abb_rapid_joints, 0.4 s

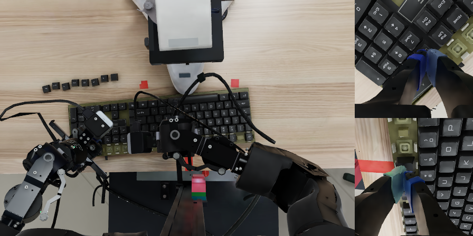R joints 22 8 -69 86 23 26 -78, 149 23 49, -5 3 -100, 100 5 -5, 0. L joints 20 -50 17 102 -25 -17 42, 154 211 40, 20 -19 -96, -71 -70 -1, 0. Camera 147 -7 853, 7 4 -100, -1 -100 -4
T_ROB_R: MoveAbsJ [22.4,8.4,-68.8,85.7,23.0,25.8,-78.1], vmax, fine, tool0;
T_ROB_R: g_MoveTo 0.0;
T_ROB_L: MoveAbsJ [19.8,-49.9,16.9,102.0,-24.7,-17.3,42.2], vmax, fine, tool0;
T_ROB_L: g_MoveTo 0.0;

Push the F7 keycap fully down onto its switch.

T_ROB_R: MoveAbsJ [25.3,8.0,-72.7,82.7,26.2,25.8,-76.9], vmax, fine, tool0;
T_ROB_L: MoveAbsJ [20.3,-50.0,17.1,101.6,-24.7,-17.2,42.3], vmax, fine, tool0;
